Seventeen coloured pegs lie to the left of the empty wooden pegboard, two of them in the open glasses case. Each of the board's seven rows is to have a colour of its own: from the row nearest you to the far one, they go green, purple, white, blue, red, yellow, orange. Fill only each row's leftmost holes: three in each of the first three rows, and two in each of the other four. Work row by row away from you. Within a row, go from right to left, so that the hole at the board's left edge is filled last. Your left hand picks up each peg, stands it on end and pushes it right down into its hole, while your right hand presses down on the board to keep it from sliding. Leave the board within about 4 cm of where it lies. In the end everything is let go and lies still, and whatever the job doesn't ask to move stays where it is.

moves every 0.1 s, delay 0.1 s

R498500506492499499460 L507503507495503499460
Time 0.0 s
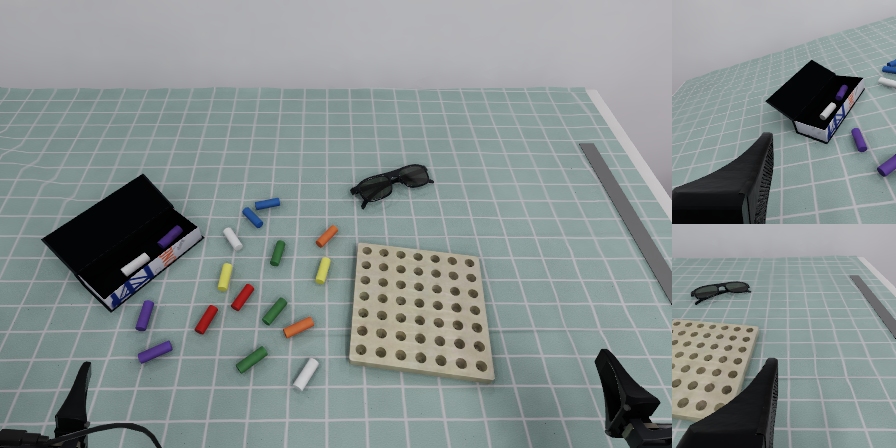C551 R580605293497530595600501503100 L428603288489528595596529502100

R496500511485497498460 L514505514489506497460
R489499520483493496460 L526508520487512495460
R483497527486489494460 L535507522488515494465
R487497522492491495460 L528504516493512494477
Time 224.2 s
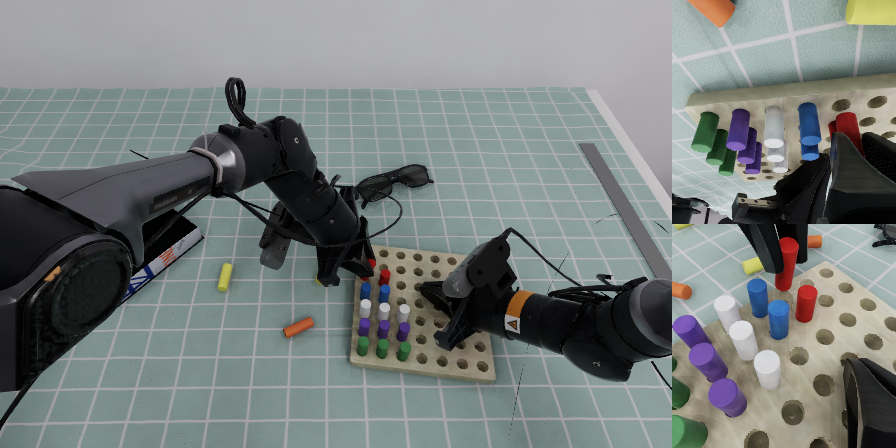C551 R532635328438555556568501574000 L512627332550586491519499598011

R502504499 L498508500498500501490
R501504499 L498508500
R502504498 L499508500
R502504498 L500506501
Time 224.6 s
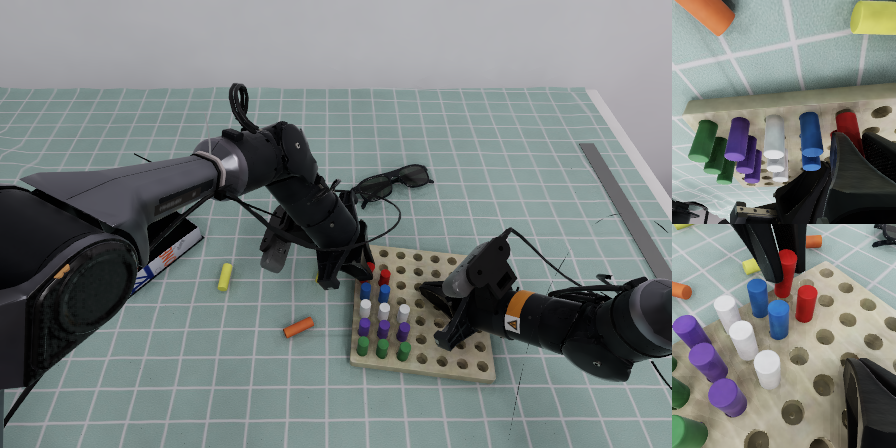C551 R532635328438555556568501574000 L512630332549586490519500598011

R502504499 L501504501
R501504499 L500504500499500501490
R501504498 L500506499
R502504498 L500507499
R502504499 L500508499498500501490
R501504498 L500509498
R501504498 L499510498498500500490
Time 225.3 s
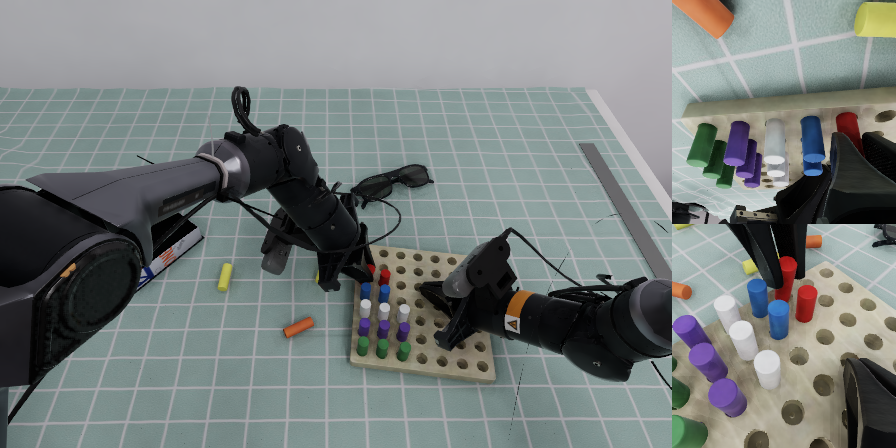C551 R532635328438555556568501574000 L512630332550586490519501598011

R502504499 L498511499499500494490
R501504498 L497508500500500489490
R501504498 L496506501498500487490
R502504499 L497503502497500488490
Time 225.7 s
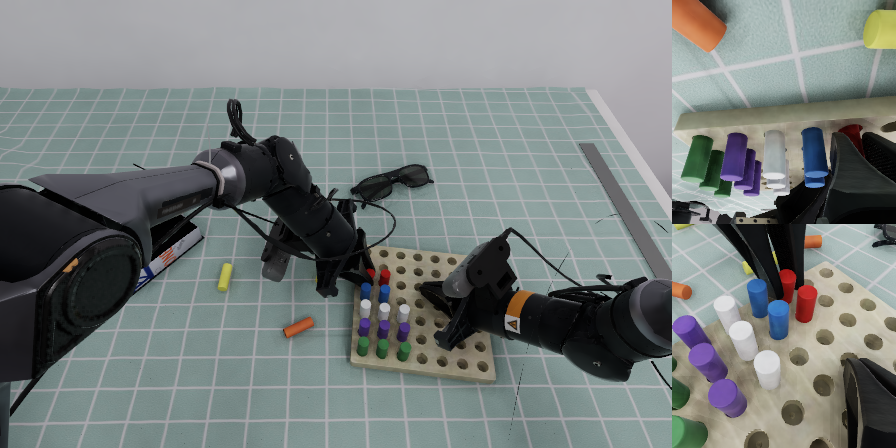C551 R532635328438555556568501574000 L512633332557581489519499598011

R501504498 L497503502498500493490
R501504498 L497502501498500497490
R502504499 L497502500
R501504498 L496502500
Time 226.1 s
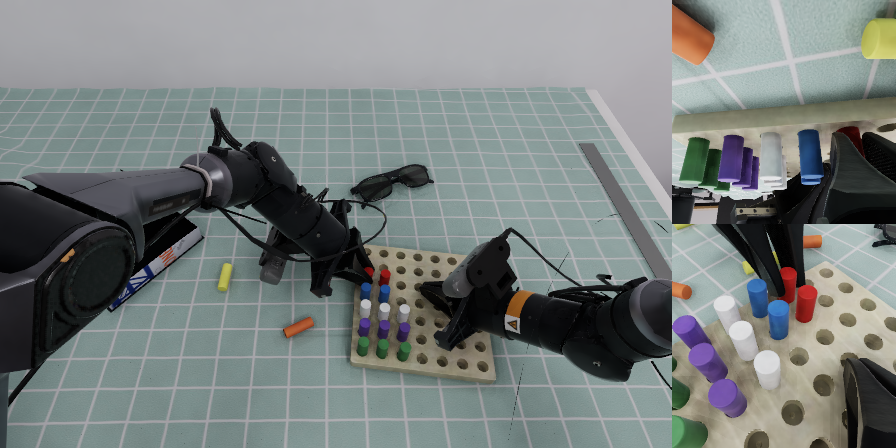C551 R532635328438555556568501574000 L512633332562578489519498598011

R501504498 L497502499
R502504498 L498502499
R501504498 L498502499
R501504498 L498502499
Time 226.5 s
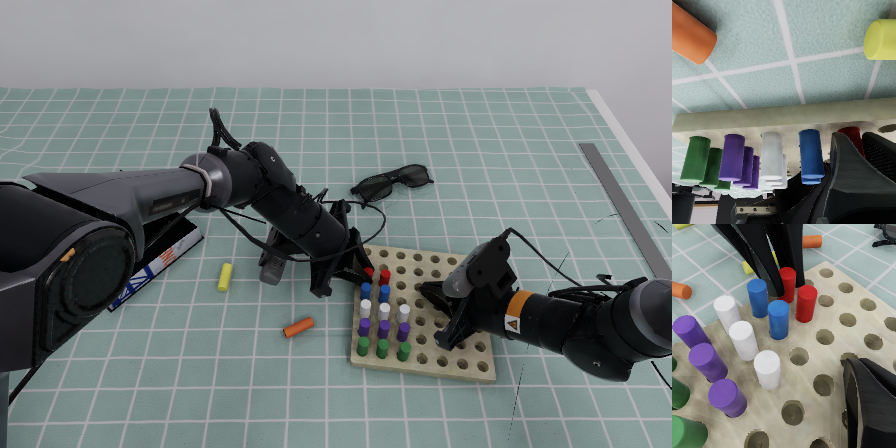C551 R532635328438555556568501574000 L512633332562577488519499598011

R502504499 L498502500
R501504498 L499502500
R501504498 L499502500
R502504499 L499502500500500500514
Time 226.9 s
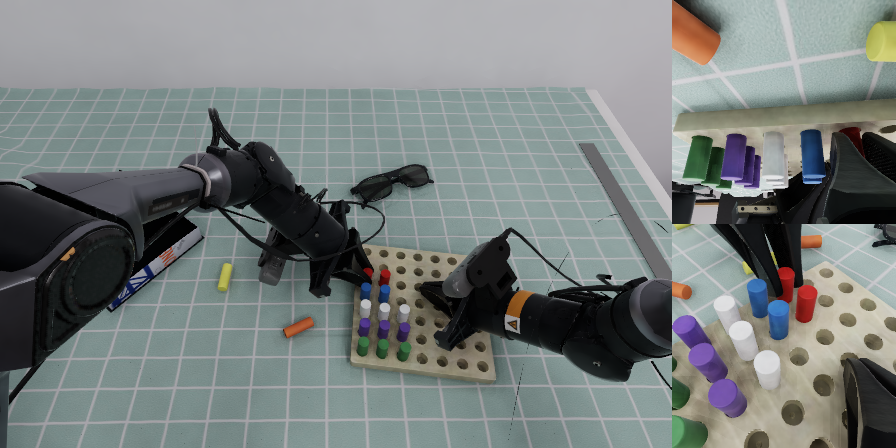C551 R532635328438555556568501574000 L512633332562577488519500598011

R501504498 L499501500500500500510
R501504498 L499501500500500500507
R502504499
R501504498
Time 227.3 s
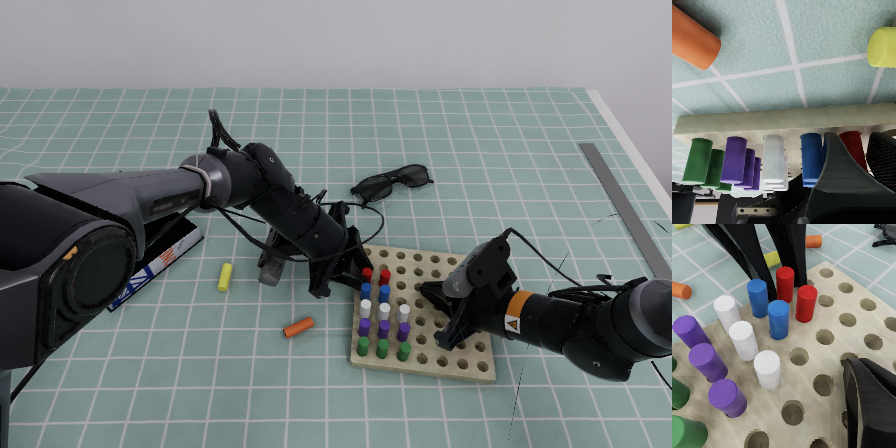C551 R532635328438555556568501574000 L512634332562577488519500598021

R501504498
R502504499 L493489501
R501504498 L487479502
R501504498 L483478502509501501500
R502504499 L483478501518503502500
R501504498 L483484500524505504500
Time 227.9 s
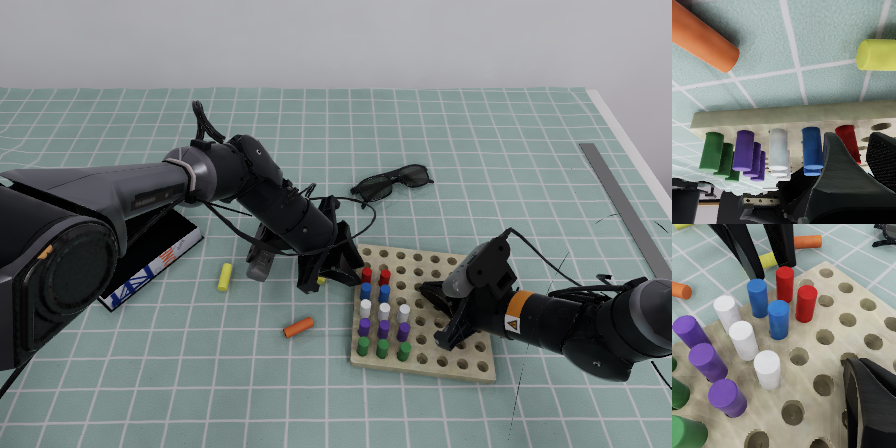C551 R532635328438555556568501574000 L506629331561578490520496598021

R501504498 L482489502526505505500
R502504499 L481491502527506506509
R501504498 L481491501527507507509
R501504498 L481491500526508508505
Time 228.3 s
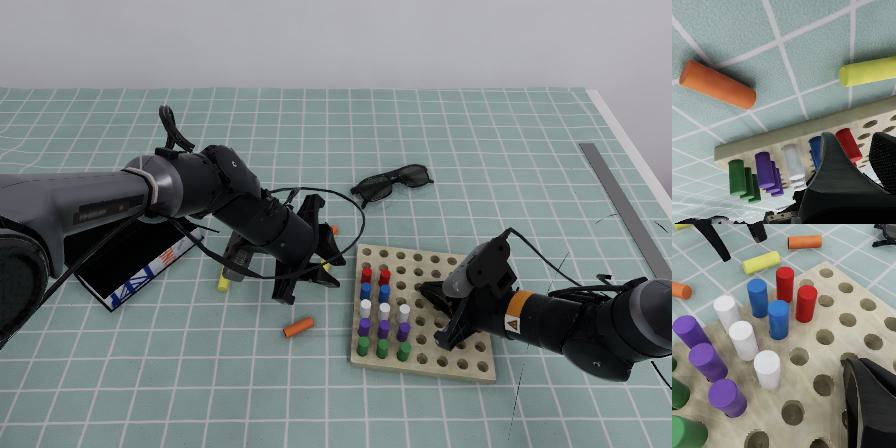C551 R532635328438555556568501574000 L499628330556583507527473592029

R502504499 L481491500526508508500
R501504498 L481492499525509509500
R501504498 L481492499525509510500
R501504499 L482492500525509511500
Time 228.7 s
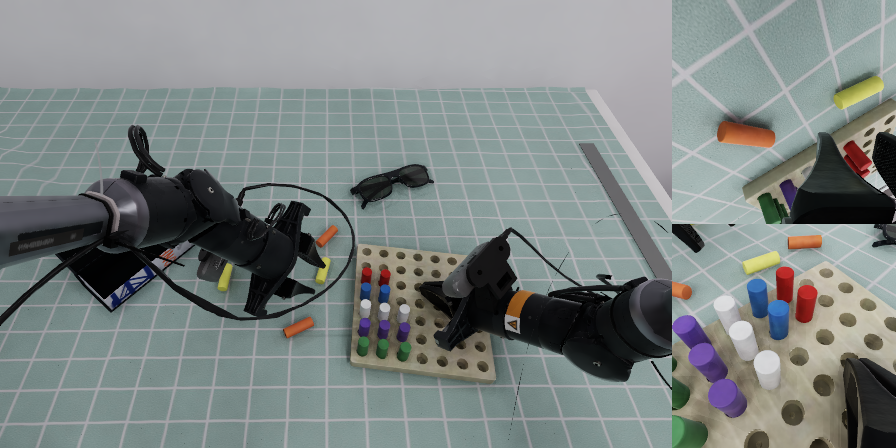C551 R532635328438555556568501574000 L492628328549584523539456581029

R501504498 L482492500525509512500
R501504498 L482492500524510512500
R501504498 L481492500523510513500
R501504498 L481492501523510514500
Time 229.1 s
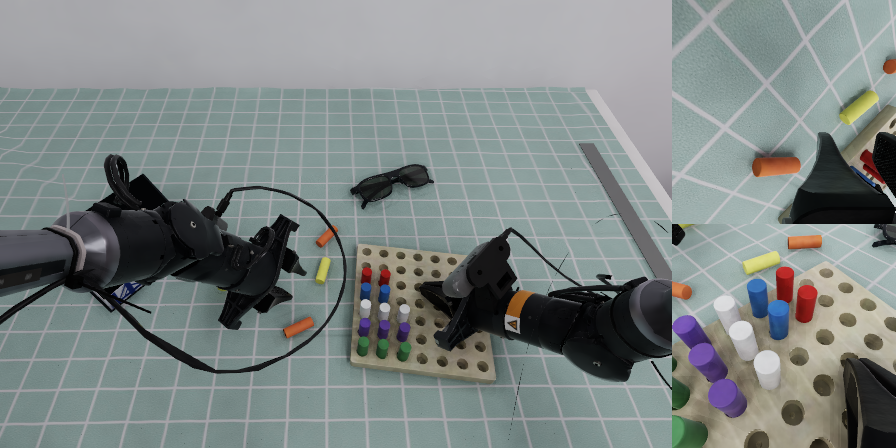C551 R532635328438555556568501574000 L485628326540584537554446565029

R501504498 L482492501522510514500
R501504498 L482492501522511515500
R501504498 L482492501521511516500
R501504498 L482492501521511516500
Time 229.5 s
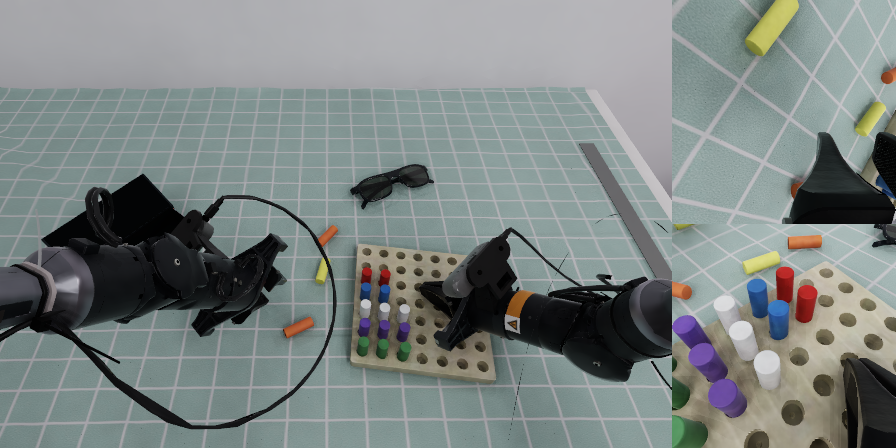C551 R532635328438555556568501574000 L478628325531582549569445547029

R501504498 L483492501520511517500
R501504498 L483492501520511517500
R501504498 L484493502519511518500
R501504498 L484493502518510518500
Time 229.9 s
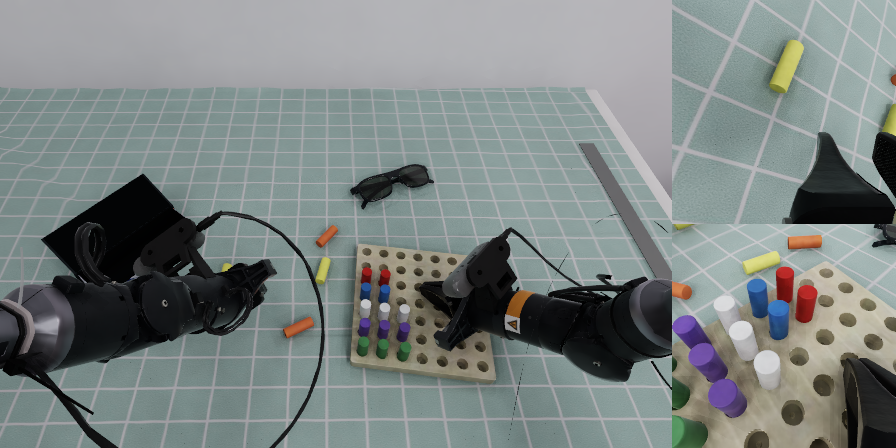C551 R532635328438555556568501574000 L471629323522578559584454528029

R501504498 L484493502517510518500
R501504498 L484493502516510518500
R501504498 L486493502515509517500
R501504498 L492492504512507512500
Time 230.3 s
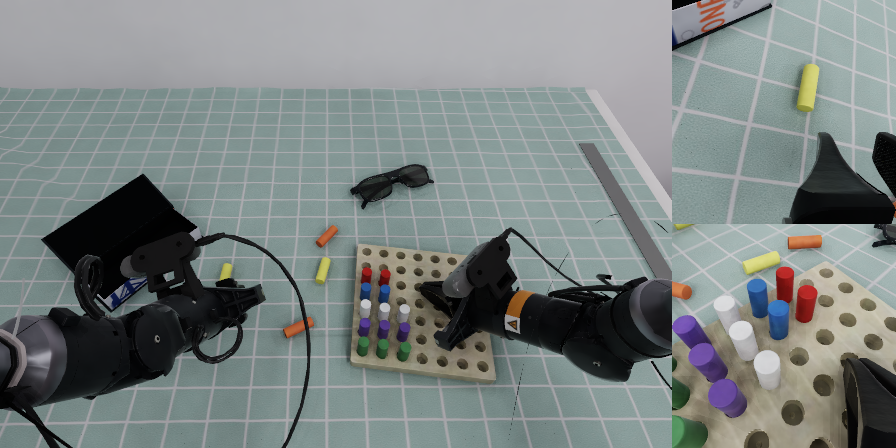C551 R532635328438555556568501574000 L465630322514573567595470513029

R501504498 L494492504511507511500
R501504498 L495493504510506511500
R501504498 L495495503510507513500
R501504498 L497495503508505509500
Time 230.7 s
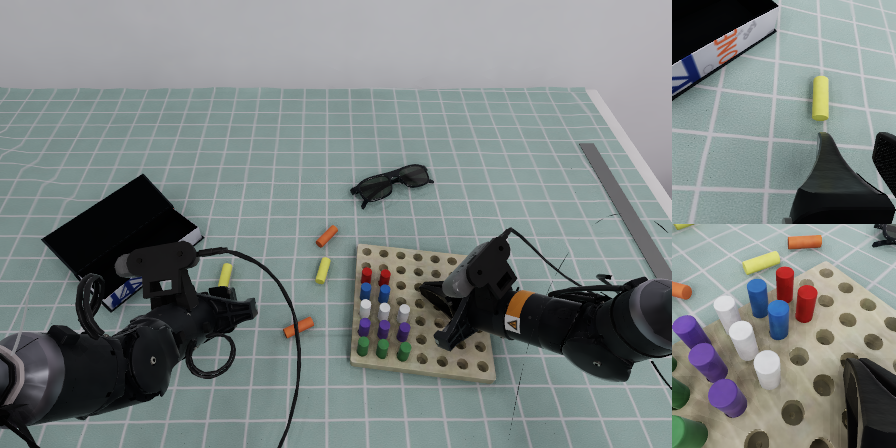C551 R532635328438555556568501574000 L462629322510569572598482503029

R501504498 L497498504507505510500
R501504498 L496500504507506512500
R501504498 L497500504507507513500
R501504498 L499498504506505509500
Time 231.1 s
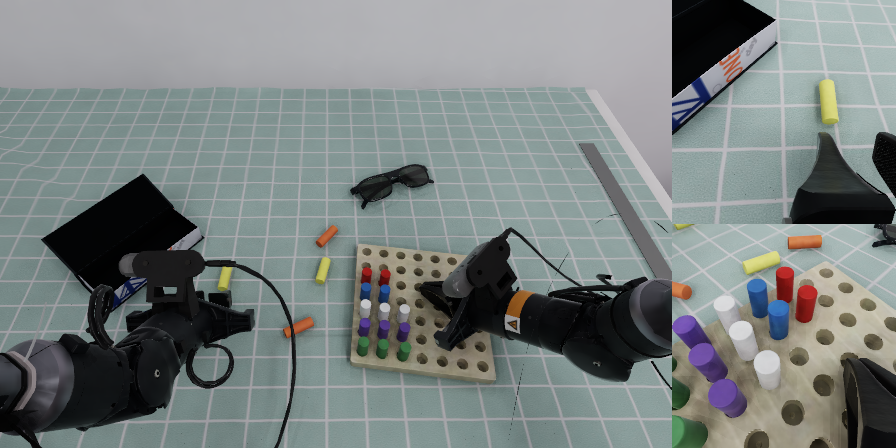C551 R532635328438555556568501574000 L460631322506567574600495496029

R501504498 L501496504505502504500
R501504498 L502495503504501501500
R501504498 L502495503503500500500
R501504498 L502495503
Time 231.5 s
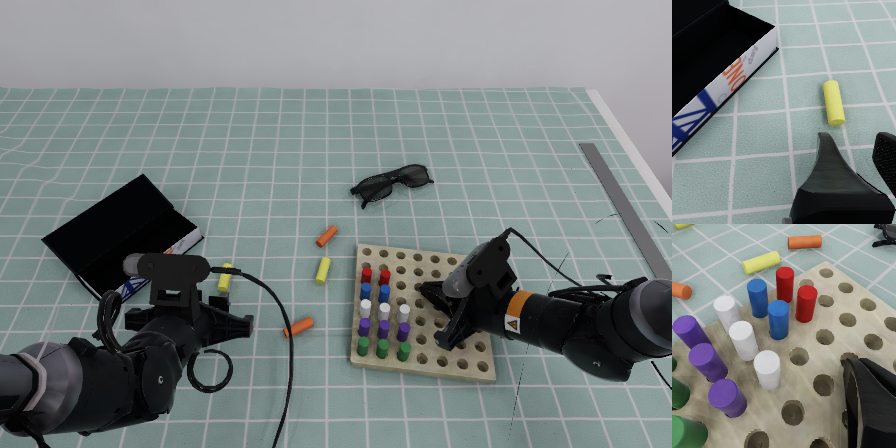C551 R532635328438555556568501574000 L460631322505565575600499494029

R501504498 L502495503
R501504498 L502496503
R501504498 L502497502
R501504498 L501498501
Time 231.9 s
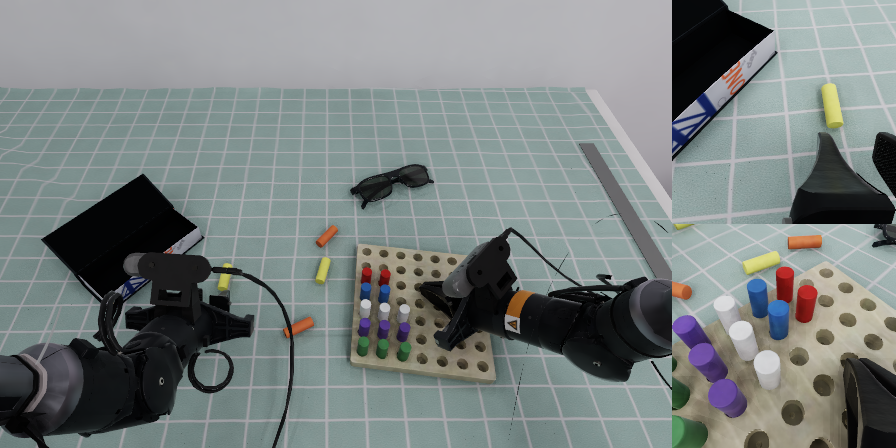C551 R532635328438555556568501574000 L460630323505564577600500494029

R501504498
R501504498
R501504498
R501504498 L501504512
R501504498 L502509523500498500500
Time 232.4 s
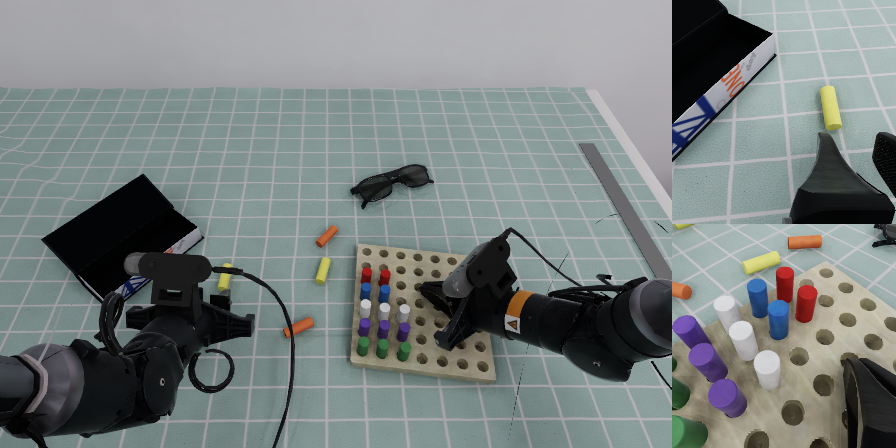C551 R532635328438555556568501574000 L461631323505564577600500494029

R502504498 L502513528499497500500
R501504498 L501515528499498501500
R501504498 L500516521498499501500
R502504499 L500516515
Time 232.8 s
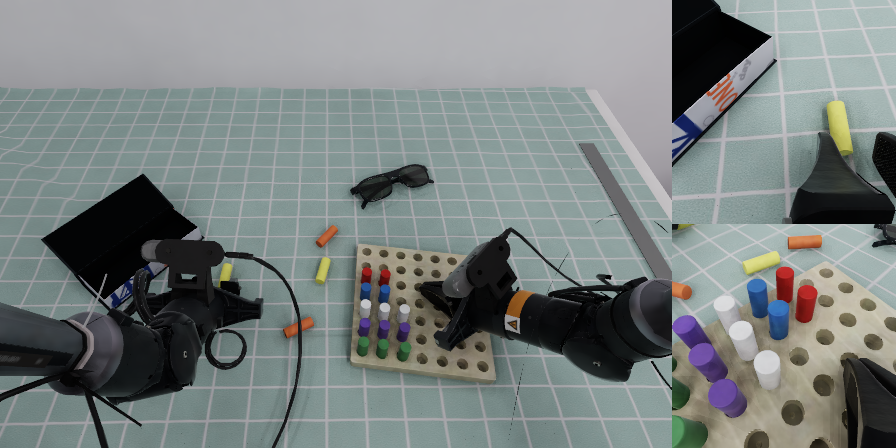C551 R532635328438555556568501574000 L461636331502565576600501497029

R501504498 L500510508
R501504498 L500504505
R502504499 L499500503
R501504498 L499499503
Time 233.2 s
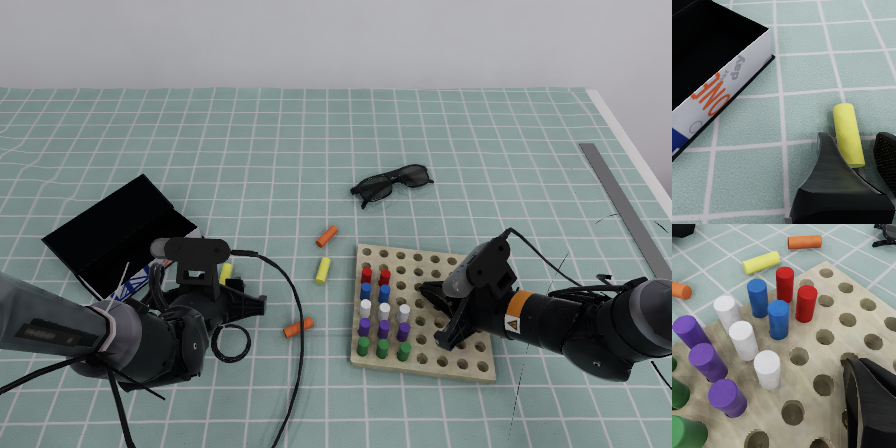C551 R532635328438555556568501574000 L462638333502566575600501496029

R501504498 L499499503500500500470
R502504498 L499499502500500500470
R501504498 L499500501500500500484
R501504498 L500500500499500500489
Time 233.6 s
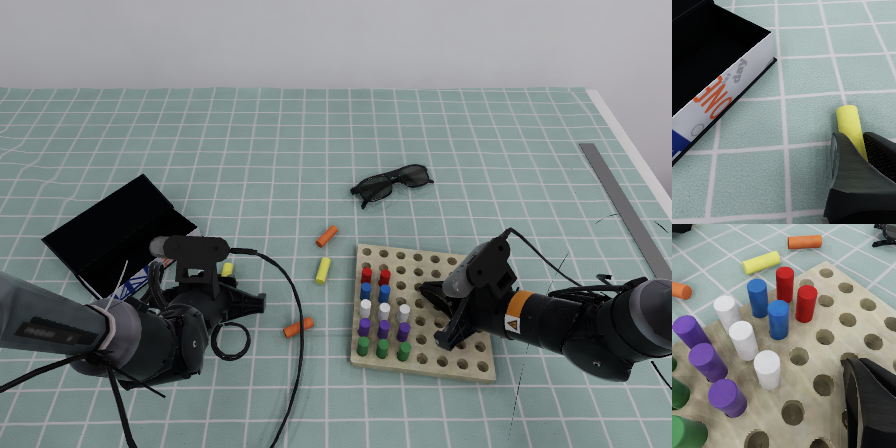C551 R532635328438555556568501574000 L461638333502566575600501497011

R502504498 L500500500499500500489
R501504498 L500500500499500500489
R501504499 L501493498500498497490
R502504499 L501486496500497493490
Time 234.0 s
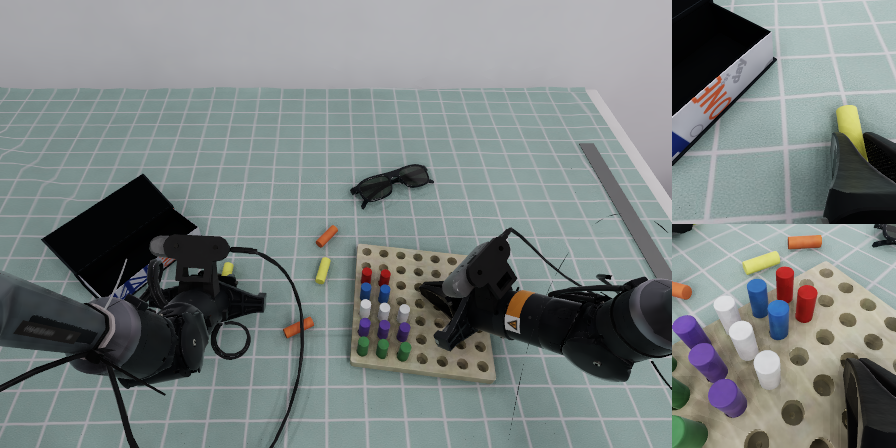C551 R532635328438555556568501574000 L461638333502566575600500497011

R501504498 L506484497498494487490
R502504498 L509486497495492482490
R502504498 L513489498492490479490
R501504498 L516489500492490478490
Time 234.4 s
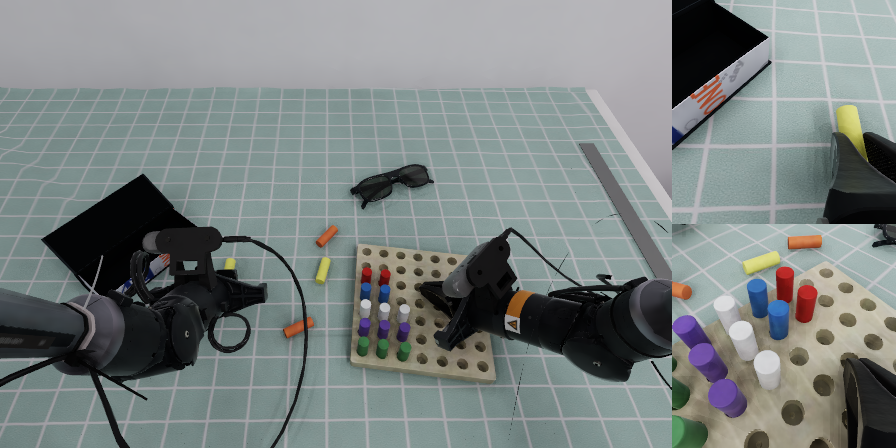C551 R532635328438555556568501574000 L464634333508568572599485504011

R501504499 L519488502491490478490
R502504499 L520489502491490478490
R501504498 L522489502490490478490
R502504498 L523489502489490478490
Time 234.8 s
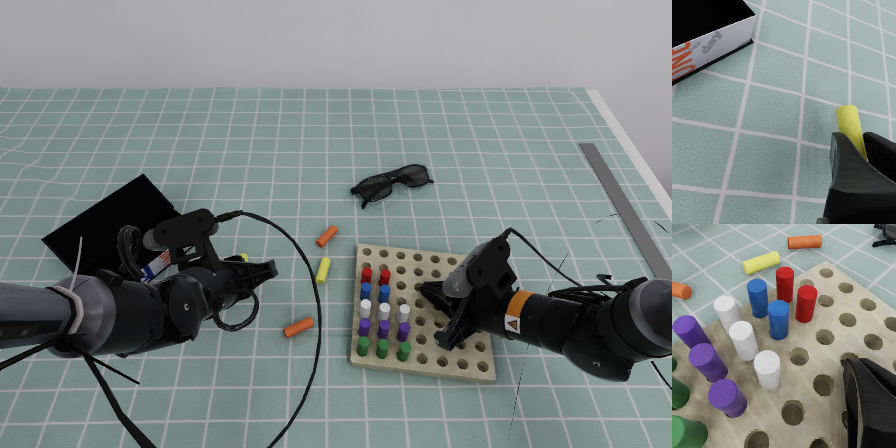C551 R532635328438555556568501574000 L470631334517573567591463518011

R501504498 L524488503488491479490
R501504498 L524488503487491480490
R502504499 L525489502487491481490
R501504498 L525490502486491482490
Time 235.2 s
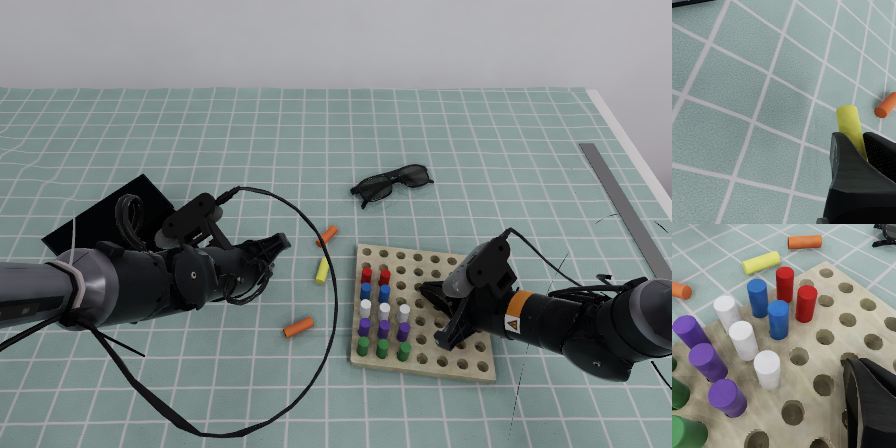C551 R532635328438555556568501574000 L478628335527576559579447532011

R501504498 L526491502484491482490
R502504499 L527493502483490482490
R502504498 L527495501481490483490
R501504498 L528495501481490484490
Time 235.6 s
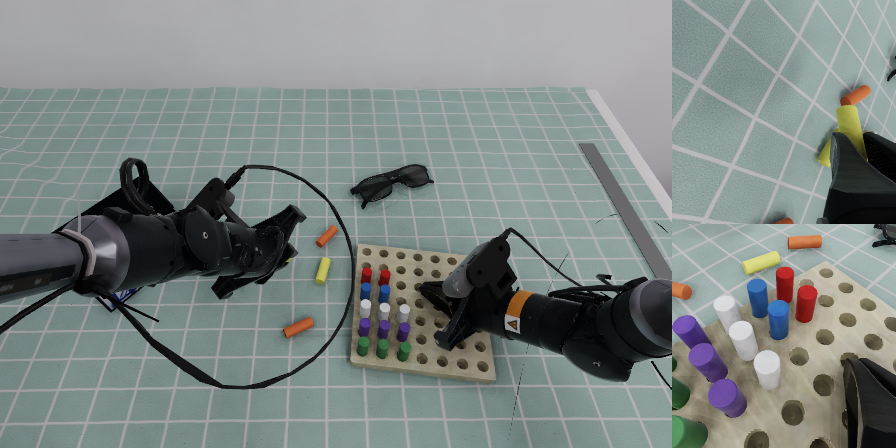C551 R532635328438555556568501574000 L486625337536579550564440549011

R502504499 L528495501480491486490
R502504499 L528495500480491487490
R502504498 L528495500479492488490
R501504499 L529496500478492489490
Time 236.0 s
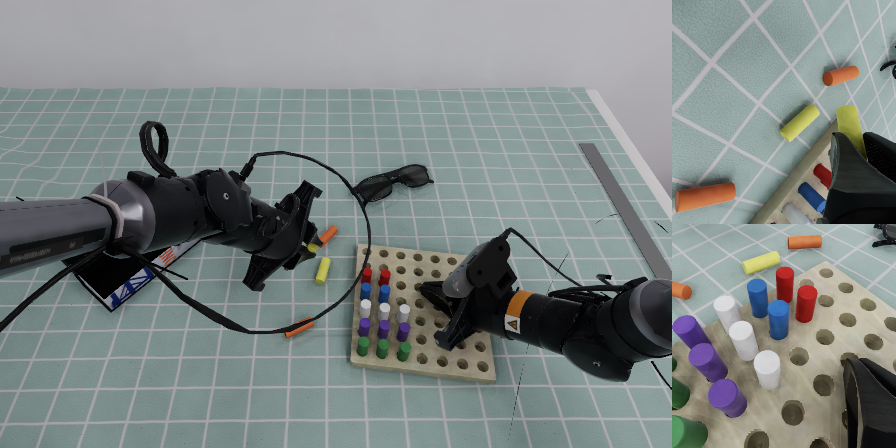C551 R532635328438555556568501574000 L495622339544582537547444568011

R502504499 L529496499478492490490
R502504498 L529496499477492491490
R502504498 L530496498477492493490
R501504499 L531497497476492494490
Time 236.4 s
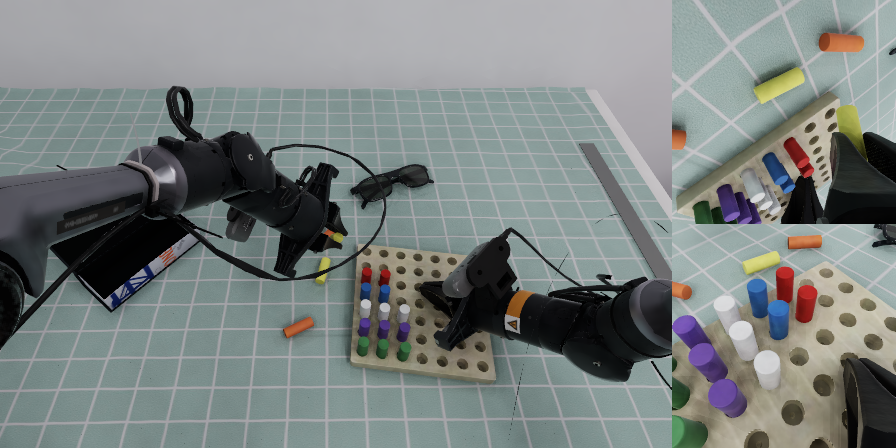C551 R532635328438555556568501574000 L504621341550583523534457583011

R501504499 L531498496476492495490
R502504498 L531499495476493496490
R502504498 L528502493475493498490
R501504499 L524504491476493500490
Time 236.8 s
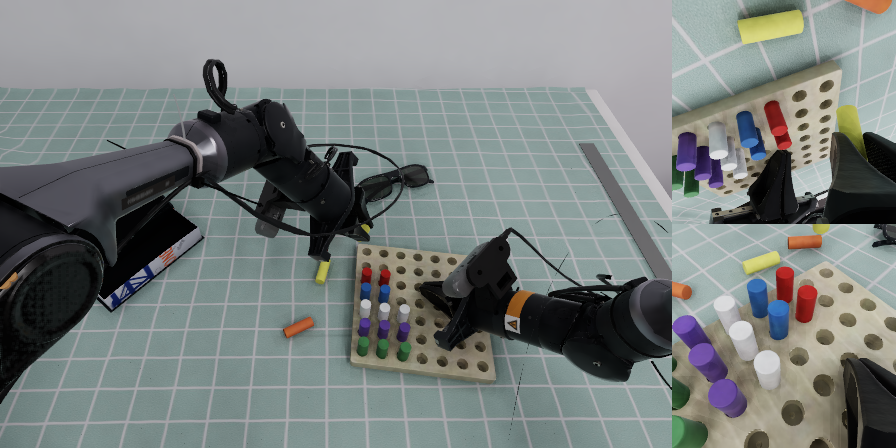C551 R532635328438555556568501574000 L513620343554584508523477594011

R502504499 L516504490482495501490
R502504498 L509503491490498501490
R502504498 L505501492495500501490
R502504498 L504501493
